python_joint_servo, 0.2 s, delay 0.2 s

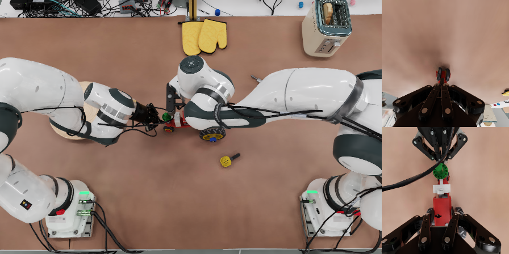R joints 69 24 -11 -109 5 132 -35, 313 17 134, 0 0 -100, 100 3 0, 49. L joints -35 9 -12 -147 -100 158 -41, 310 155 74, 1 -59 -81, 100 2 0, 0. Camera -84 15 1045, 36 1 -93, -1 -100 -1
right.servo_j([1.203, 0.415, -0.184, -1.900, 0.093, 2.306, -0.612])
right.gripper.move(0.049)
left.servo_j([-0.607, 0.164, -0.210, -2.564, -1.744, 2.756, -0.724])
left.gripper.move(0.000)

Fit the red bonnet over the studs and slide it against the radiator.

right.servo_j([1.204, 0.421, -0.183, -1.889, 0.093, 2.298, -0.610])
right.gripper.move(0.009)
